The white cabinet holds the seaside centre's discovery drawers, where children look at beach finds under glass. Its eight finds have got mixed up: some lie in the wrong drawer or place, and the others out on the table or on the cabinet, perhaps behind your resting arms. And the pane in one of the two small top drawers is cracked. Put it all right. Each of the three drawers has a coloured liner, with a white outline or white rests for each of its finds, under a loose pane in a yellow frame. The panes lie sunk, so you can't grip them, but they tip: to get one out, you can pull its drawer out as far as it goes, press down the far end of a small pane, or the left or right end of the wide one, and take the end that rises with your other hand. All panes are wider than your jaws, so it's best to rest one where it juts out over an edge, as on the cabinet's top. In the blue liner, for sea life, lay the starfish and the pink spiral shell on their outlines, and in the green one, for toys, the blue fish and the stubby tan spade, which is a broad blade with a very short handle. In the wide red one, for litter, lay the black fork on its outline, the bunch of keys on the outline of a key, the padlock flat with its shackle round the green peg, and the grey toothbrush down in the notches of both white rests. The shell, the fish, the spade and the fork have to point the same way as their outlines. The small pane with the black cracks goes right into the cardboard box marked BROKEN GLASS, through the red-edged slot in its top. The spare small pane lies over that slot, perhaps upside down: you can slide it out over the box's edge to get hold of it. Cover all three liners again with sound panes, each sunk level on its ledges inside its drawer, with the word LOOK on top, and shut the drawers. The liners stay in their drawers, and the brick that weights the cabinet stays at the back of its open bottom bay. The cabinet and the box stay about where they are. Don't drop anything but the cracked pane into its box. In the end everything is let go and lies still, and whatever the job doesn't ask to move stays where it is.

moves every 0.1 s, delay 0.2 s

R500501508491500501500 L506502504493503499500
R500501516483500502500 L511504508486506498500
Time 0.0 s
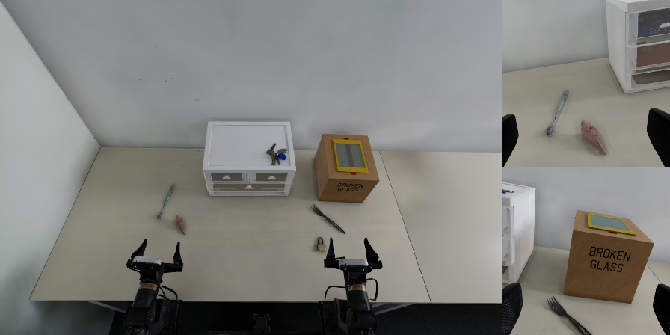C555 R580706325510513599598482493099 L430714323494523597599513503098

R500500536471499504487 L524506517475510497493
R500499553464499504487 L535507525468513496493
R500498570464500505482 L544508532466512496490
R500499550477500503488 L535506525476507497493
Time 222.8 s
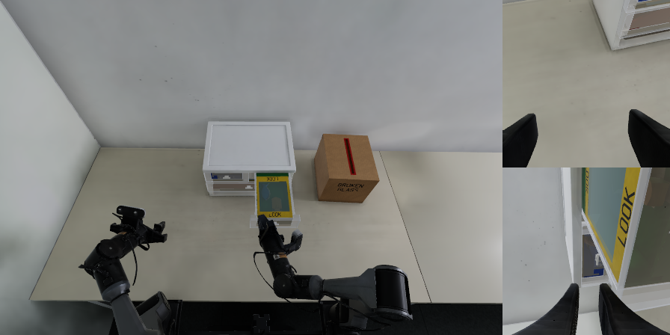C555 R511702342469519593503598481014 L424698335507572569599505485069

R500503498
R500502499
hold
hold
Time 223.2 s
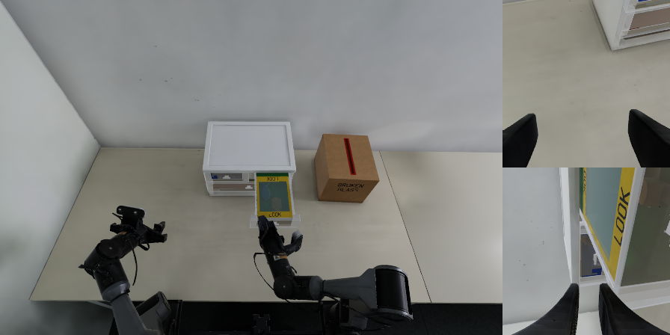C555 R511702341469520593503598480014 L424698335507572569599505485069

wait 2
R503502498501492501500
R506503495503484502500
R509508487501470502500
R507507484500464502500
R505509482499469499500
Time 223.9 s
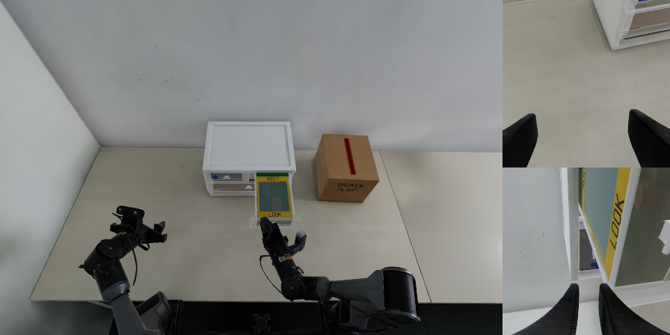C555 R514703340455517588504598483014 L424698335507572569599505485069

R507513480499473484495
R512515480501476471495
R517518485504479460500
R519520491506483454500
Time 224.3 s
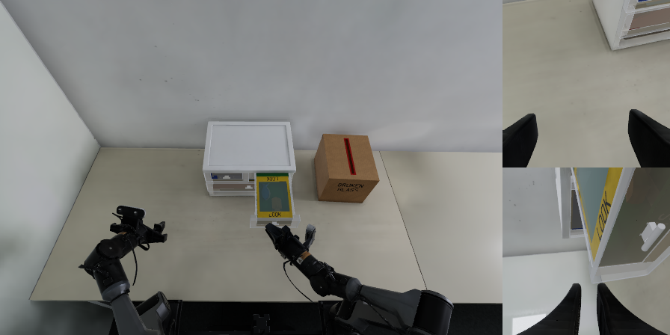C555 R517706334431525568520597485008 L424698335507572569599505485069

R519515500509487453500
R519511506510489454500
R520510511511491454500
R520511514513492453500
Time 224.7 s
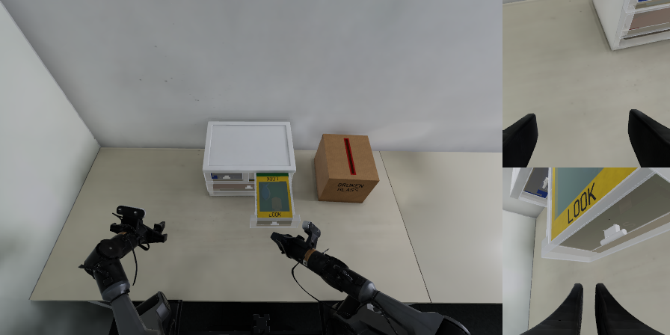C555 R523712331439554558566575499008 L424698335507572569599505485069

R519510516518494454500
R519510518521495456500
R517506520524496463492
R514502522525496468492
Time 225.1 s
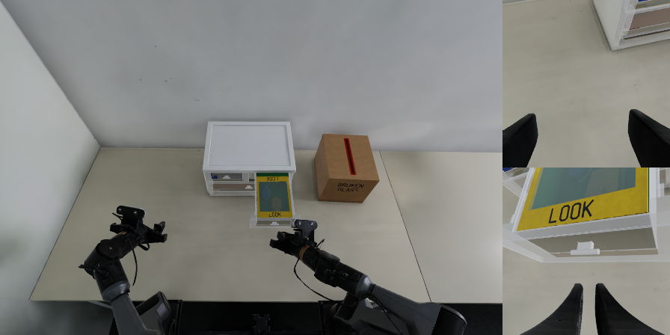C555 R528716333465569563593531518008 L424698335507572569599505485069

R511500527518498480500
R509500532511501488500
R506500538505502494500
R502499541503502498500
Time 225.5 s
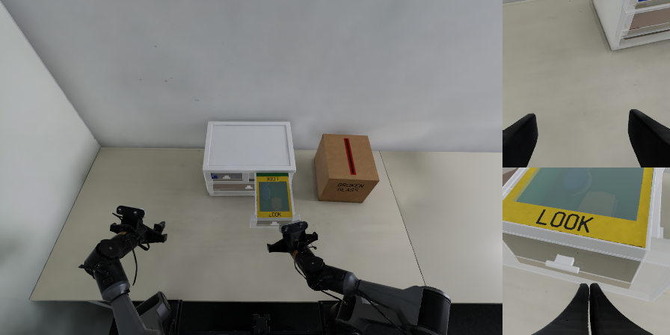C555 R531717340478562575596500527000 L424698335507572569599505485069

R500496548
R500495552
R499495555
R499495555
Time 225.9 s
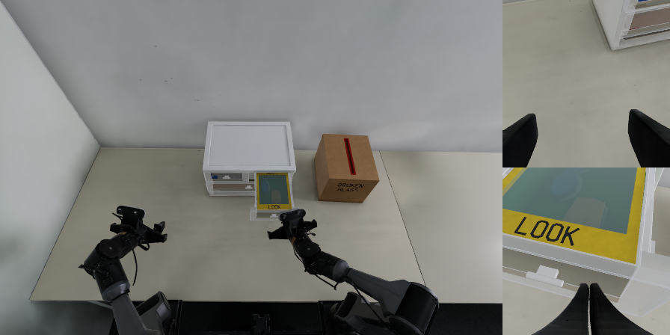C555 R531718353480562576596498527000 L424698335507572569599505485069

R499495555
R500495555
R500495555
R501495556
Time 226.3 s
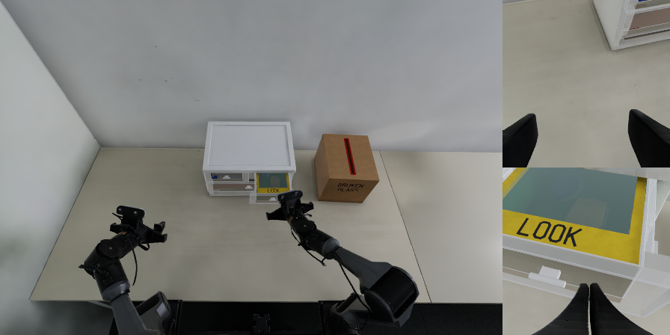C555 R531718370480562576596499526000 L424698335507572569599505485069

R502495548
R502496540
R503497529
R503497522
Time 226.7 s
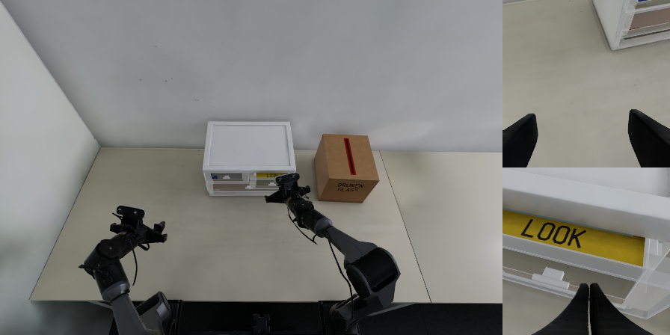C555 R530718385480562576596498527000 L424698335507572569599505485069

R504498515
R504498511
R504498508
R504498507
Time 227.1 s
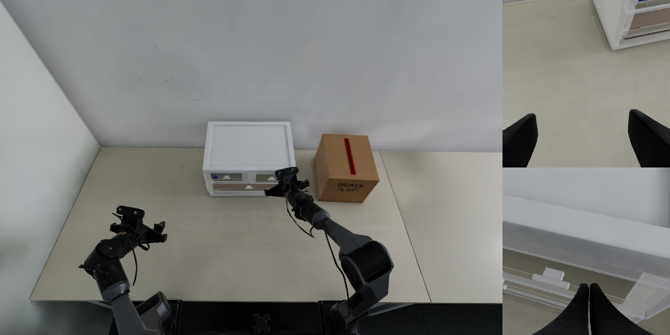C555 R530718389480562576596498527000 L424698335507572569599505485069

R504498507
R504498507
R504498506
R504498504
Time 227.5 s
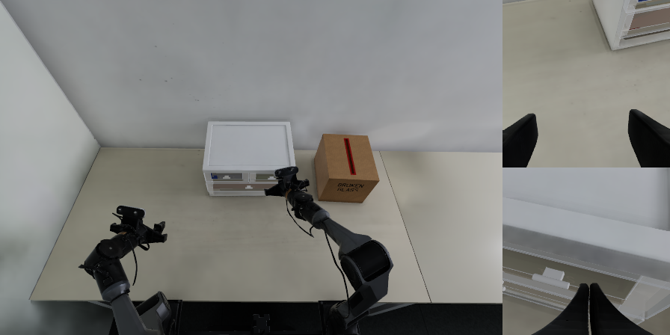C555 R530718390480562576596498527000 L424698335507572569599505485069

R503498503
R503499503
R502499503
R502498503
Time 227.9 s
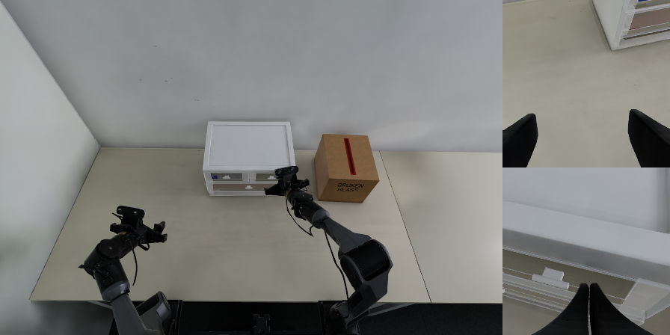C555 R530718390480562576596498527000 L424698335507572569599505485069

R502499503
R502498503
R502499503
R502499503
R502499503
R502498503
R502498503
R502499489501500499514
R501499476501500499505
R519494459501502491508
R536489446501503483507
R548486442495503479520
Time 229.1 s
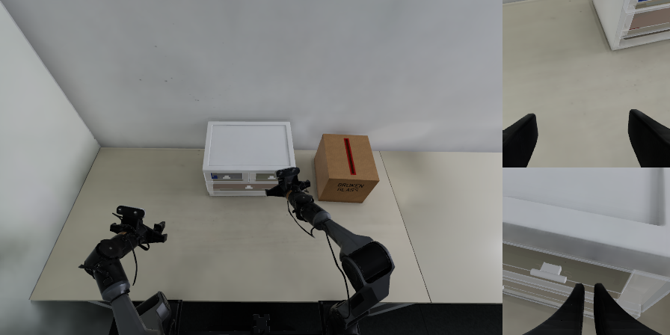C555 R533717385483561577597496525007 L424698335507572569599505485069

R537492457494502484515
R540493454488501485507
R546492447483500490515
R555489439478497493514
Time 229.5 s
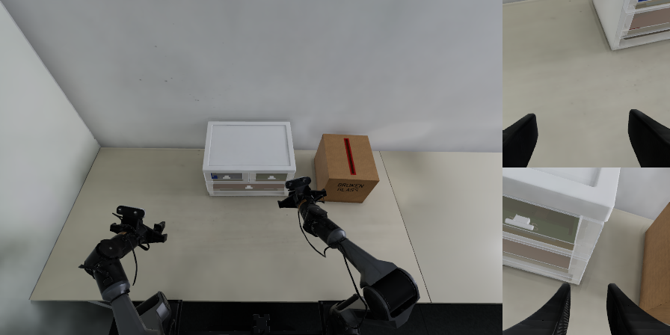C555 R546710372498565576595479521027 L424698335507572569599505485069

R556490435478496502521
R551488436481493510515
R542485443494494515518
R535484448504496517512
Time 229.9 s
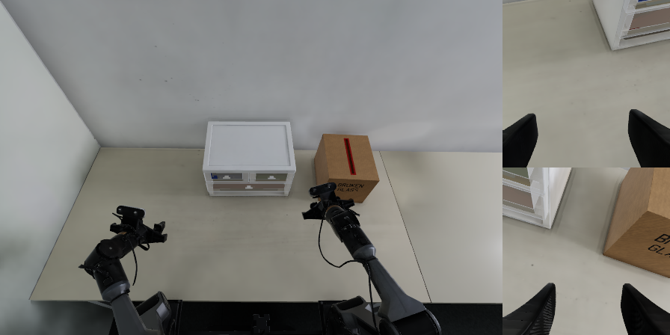C555 R569705353500581558596484523055 L424698335507572569599505485069

R522488462510498513509
R511495473510499509500
R499500486507499505500
R495503492503498503500
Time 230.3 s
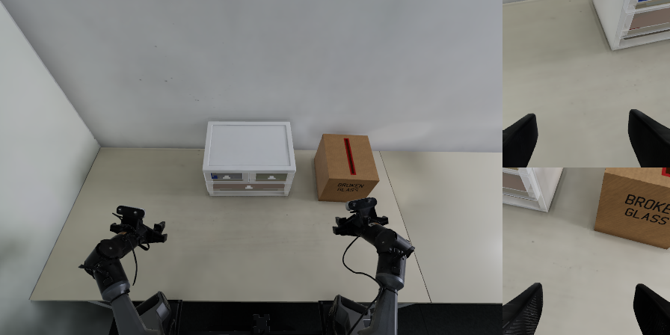C555 R581699340489576564598497521069 L424698335507572569599505485069

R493505496
R493506496
R492506496
R492506496
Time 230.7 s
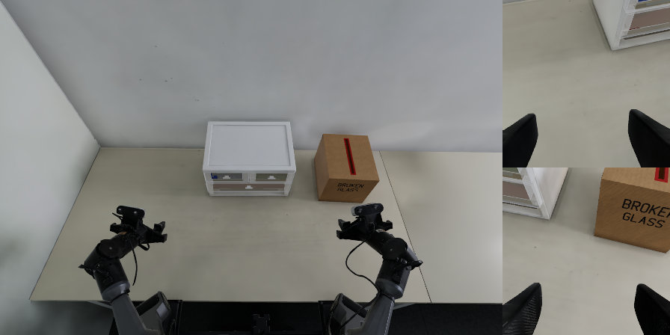C555 R582698339488574567598497521069 L424698335507572569599505485069

R494505497
R496502498
R497501499
hold
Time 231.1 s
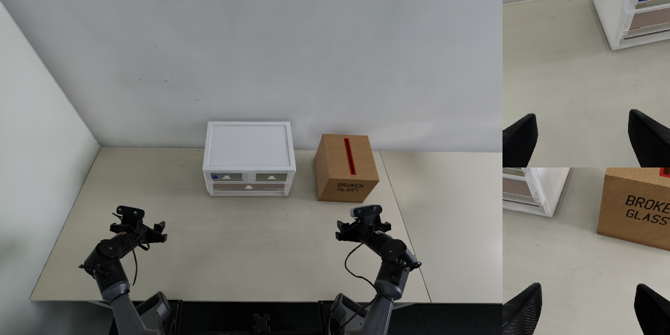C555 R581700338486574566598499521069 L424698335507572569599505485069

hold
hold
hold
hold
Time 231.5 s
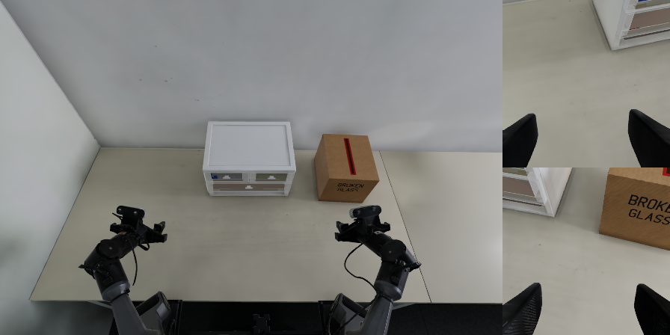C555 R580700338486574566598499522069 L424698335507572569599505485069

hold
hold
hold
hold
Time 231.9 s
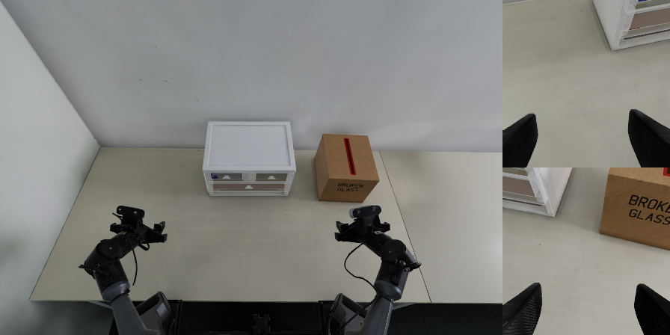C555 R580700338486574566598499522069 L424698335507572569599505485069

hold
hold
hold
hold
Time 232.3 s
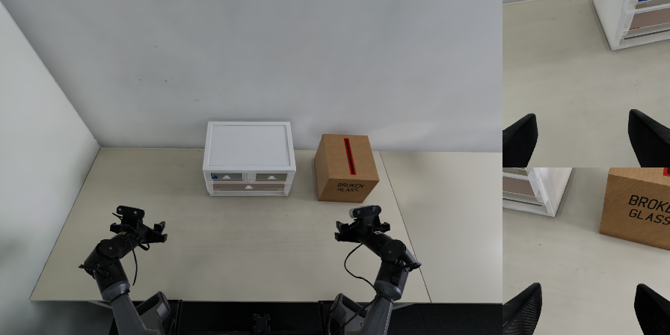C555 R580700338486574566598499522069 L424698335507572569599505485069

hold
hold
hold
hold
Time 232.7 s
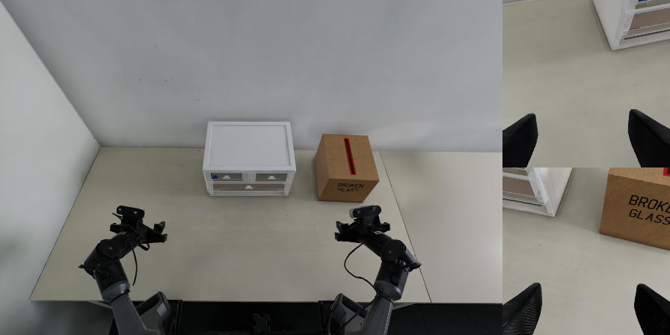C555 R580700338486574566598499522069 L424698335507572569599505485069

done
